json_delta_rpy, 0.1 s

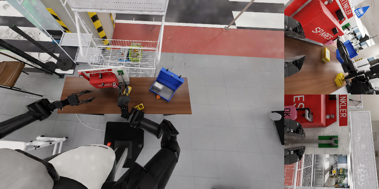R 508 -93 181, 99 16 -2, 16 -99 0, 22. L 416 149 149, 39 -88 -26, -87 -26 -41, 43. Camera 240 -253 854, 26 0 -97, 2 -100 0

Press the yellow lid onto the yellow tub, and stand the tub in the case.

{"right": {"position": {"x": -3.0, "y": -0.7, "z": -0.3}, "grip": 0.24}}
